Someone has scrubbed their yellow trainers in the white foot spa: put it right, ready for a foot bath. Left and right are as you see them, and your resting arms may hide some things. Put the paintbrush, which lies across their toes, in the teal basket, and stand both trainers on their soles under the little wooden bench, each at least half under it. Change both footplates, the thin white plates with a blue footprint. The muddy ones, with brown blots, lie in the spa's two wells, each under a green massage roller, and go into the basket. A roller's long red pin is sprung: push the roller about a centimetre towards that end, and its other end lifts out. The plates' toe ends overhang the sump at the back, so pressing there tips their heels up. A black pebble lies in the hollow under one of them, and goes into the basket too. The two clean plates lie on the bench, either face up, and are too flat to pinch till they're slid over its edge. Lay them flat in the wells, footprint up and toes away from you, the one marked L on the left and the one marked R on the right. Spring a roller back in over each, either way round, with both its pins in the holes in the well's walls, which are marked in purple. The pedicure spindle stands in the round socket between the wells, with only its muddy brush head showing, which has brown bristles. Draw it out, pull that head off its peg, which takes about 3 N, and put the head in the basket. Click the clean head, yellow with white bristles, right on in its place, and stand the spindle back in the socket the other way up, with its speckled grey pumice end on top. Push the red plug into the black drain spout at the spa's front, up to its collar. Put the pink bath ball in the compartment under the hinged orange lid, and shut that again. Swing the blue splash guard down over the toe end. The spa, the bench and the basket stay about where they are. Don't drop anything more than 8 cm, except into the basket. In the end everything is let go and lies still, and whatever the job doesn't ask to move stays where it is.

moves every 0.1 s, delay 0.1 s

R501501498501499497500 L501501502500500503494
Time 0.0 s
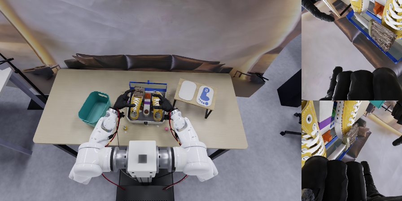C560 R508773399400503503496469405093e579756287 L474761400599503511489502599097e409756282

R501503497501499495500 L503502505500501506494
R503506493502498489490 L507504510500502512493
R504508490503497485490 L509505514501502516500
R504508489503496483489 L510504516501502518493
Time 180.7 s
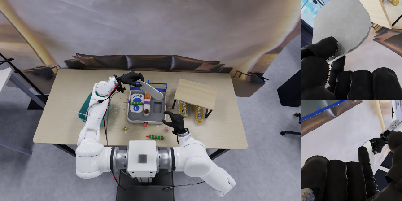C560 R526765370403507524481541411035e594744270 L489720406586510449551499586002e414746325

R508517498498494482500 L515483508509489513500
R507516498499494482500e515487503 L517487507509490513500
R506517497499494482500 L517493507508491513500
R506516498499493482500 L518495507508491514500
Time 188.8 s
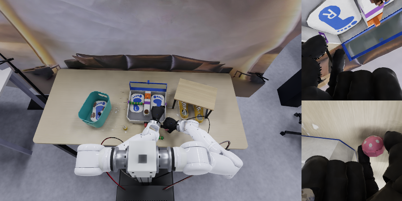C560 R533815368484598487565500424029e605737290 L519791395528584547501451587021e436762299

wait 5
L498500503500502502500
L496500506501504504500
L492497514502507508500
L490496519502511510500
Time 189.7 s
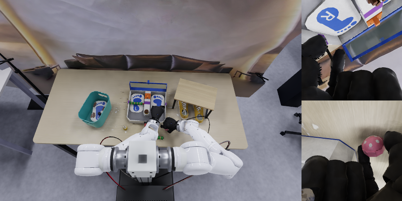C560 R533815368484598487565500424029e605737290 L518792396525585546507451587021e434761301

L487494523502512511500
L486493524503512512500
L487492524503512512500
L487493523503513513500
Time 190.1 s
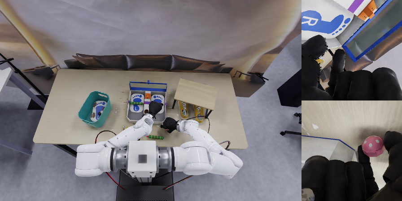C560 R533815368484598487565500424029e605737290 L513791403519588543530453583021e426758309

L487494522503513513500
L488495521503512512500
L489497519503512512500
L489498518503513513500
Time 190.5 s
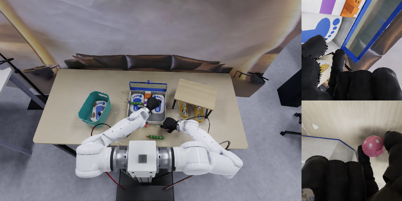C560 R533815368484598487565500424029e605737290 L508790411510590543553459574021e419753317

L490498517503513513500
L491498516502513512500
L492499514502512513500
L491500514503512513500
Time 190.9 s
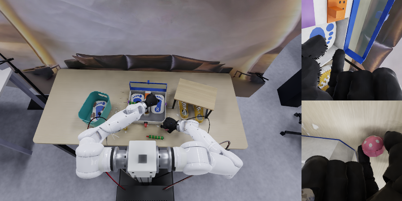C560 R533815368484598487565500424028e605737290 L504790417502590544573469561021e415746325

L493501512503513513500
L492502511502513513500
L494501510502512512500
L494501509502510511500
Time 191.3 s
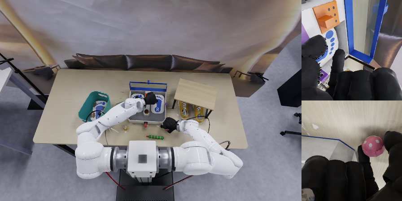C560 R533815368484598487565500424028e605737290 L501790421494589546587482545021e413740332

L496501506502508508500
L496501506502508508500
L495502506501509509500
L496501506501507507500
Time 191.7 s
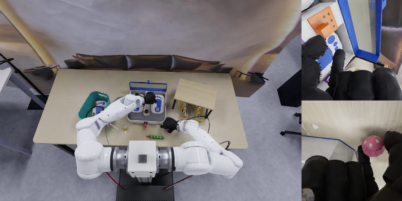C560 R533815368484598487565500424028e605737290 L499791423489587549594493533021e413736336

L498500505501505505500
L499501503501505505500
L500500502501503503500
hold
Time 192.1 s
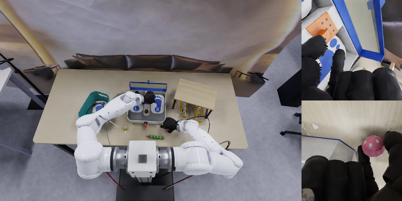C560 R533815368484598487565500424028e605737290 L498791425486585551596500526021e414733339

hold
hold
L500507502
L499513504
L498511503
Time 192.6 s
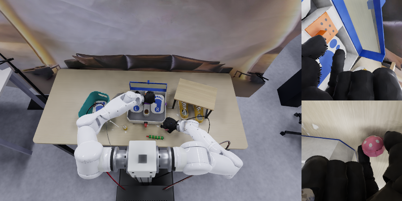C560 R533815368484598487565500424028e605737290 L498793425486585551597500526021e414732340

L499510502
L500510502
L499511502
L499510502
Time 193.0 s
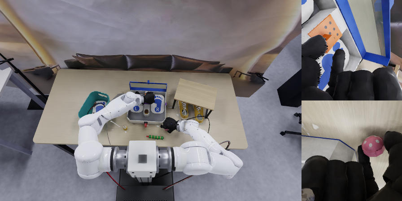C560 R533815368484598487565500424028e605737290 L498796427486585551597500526021e416733340

L499508502
L500506500
L500506500
L500507501
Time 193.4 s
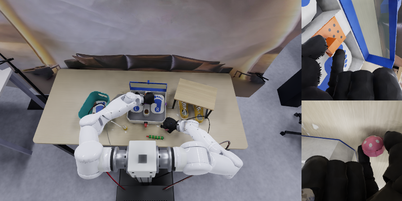C560 R533815368484598487565500424028e605737290 L497799427486585551597500526021e418734340

L500505501
L500503500
hold
L500501499500500500478
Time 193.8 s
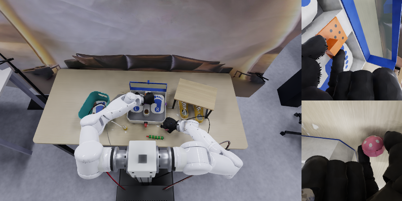C560 R533815368484598487565500424028e605737290 L497800428486585551597500526021e418734340

L500501499500500500478
L500501499500500500489
L500501499500500500489
L500500500500500500489
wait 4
L500498500497500500490
L500496501495500501490
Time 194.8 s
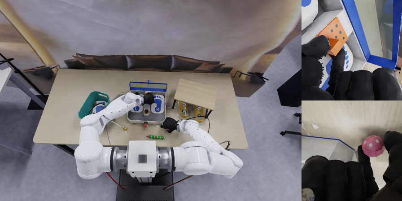C560 R533815368484598487565500424028e605737290 L497800428486585551597501526015e419734341

L500492503490500501490
L501489505487500501490
L501487508486500501490
L501486510486500501490
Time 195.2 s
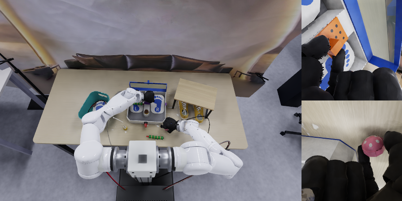C560 R533815368484598487565500424028e605737290 L497798428485592537597506525015e422730344

L501488511490500500490
L501489510494499500490
L501491508
L501493506
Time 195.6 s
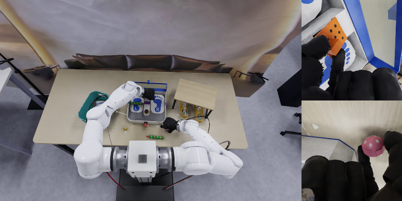C560 R533815368484598487565500424028e605737290 L497796429484596523597511523015e428726349

L501494506501500499514
L501495505501500499512
L500496505502499500510
L500498502
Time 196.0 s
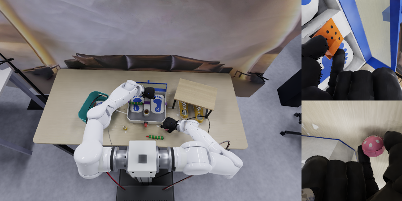C560 R533815368484598487565500424028e605737290 L497795431484596524597510524020e429725349

hold
hold
L499498494501500499500
L498496487503500499500
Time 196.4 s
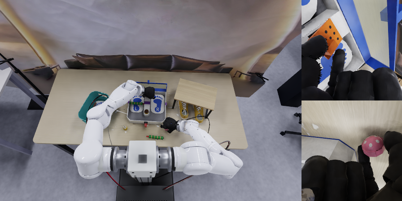C560 R533815368484598487565500424028e605737290 L497794431484596524597510524020e428725348

L499495480504500499500
L501494476505501499500
L501496483503501499500
L501505491502501499489
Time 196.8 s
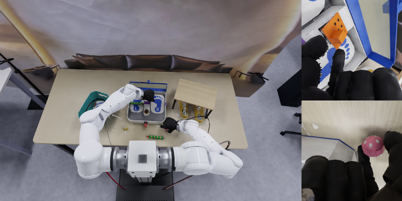C560 R533815368484598487565500424028e605737290 L497792424485594530597508525020e419729344

L501511497503500500489
L500514497
L500512497502500500500
L500507498
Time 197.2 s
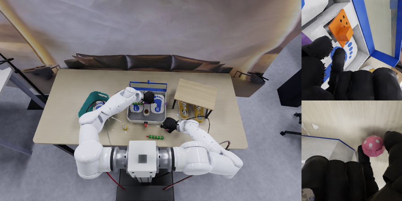C560 R533815368484598487565500424028e605737290 L497796423485593533597506525012e418731343

L499507497
L500507499
L500509499501500501500
L500509498
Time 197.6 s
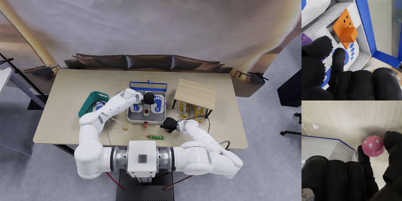C560 R533815368484598487565500424028e605737290 L497798422486593534597506525012e418732342

L500507498
L500504499
L500502499
hold
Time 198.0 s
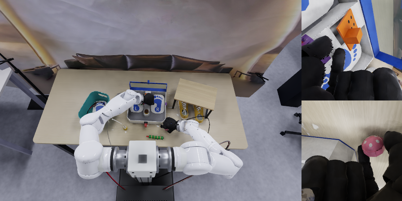C560 R533815368484598487565500424028e605737290 L497800422485593535597506525012e419732342

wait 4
L501502503502500500500
L502504507503500499500
L501504509502500499500
L500503511502499500500
L500497513504499500500
